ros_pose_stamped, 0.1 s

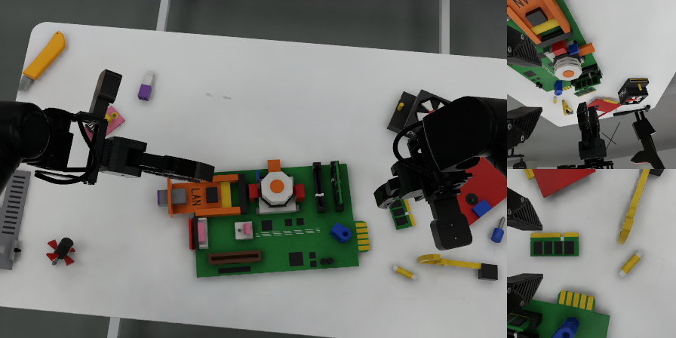R 450 -197 71, 2 1 -100, -33 95 1, 53. L 428 156 167, 3 -88 -47, -20 -47 86, 49. Camera 128 38 1158, 31 3 -95, 10 -99 0
right_pose: {position: {x: 0.4499, y: -0.1970, z: 0.0709}, orientation: {x: -0.165, y: 0.986, z: 0.006, w: 0.011}}
right_gripper: {position: 0.0528}
left_pose: {position: {x: 0.4282, y: 0.1558, z: 0.1674}, orientation: {x: 0.854, y: -0.080, z: 0.065, w: 0.511}}
left_gripper: {position: 0.0494}

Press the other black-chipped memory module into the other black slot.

right_pose: {position: {x: 0.4524, y: -0.2030, z: 0.0607}, orientation: {x: -0.169, y: 0.986, z: 0.000, w: 0.003}}
right_gripper: {position: 0.0539}
left_pose: {position: {x: 0.4281, y: 0.1558, z: 0.1673}, orientation: {x: 0.854, y: -0.080, z: 0.066, w: 0.510}}
left_gripper: {position: 0.0503}
